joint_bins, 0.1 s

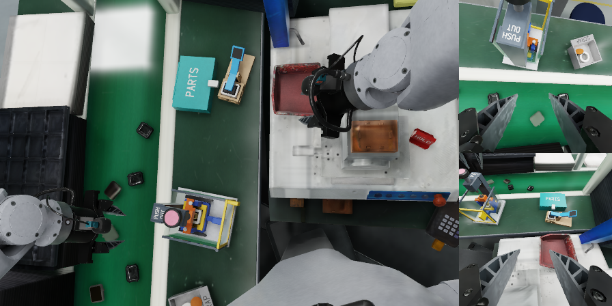R joints 34 -72 -89 -125 98 -25 -5, 308 -98 155, 24 52 -82, 91 -42 0, 49. L joints -47 -22 98 -106 -18 -10 -41, 210 363 96, -17 -22 -96, -95 29 10, 53. Camera 136 -40 829, 20 15 -97, -31 -93 -21

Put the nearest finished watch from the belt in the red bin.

128 128 128 128 128 128 128 154 141 133 124 136 119 146 142 184
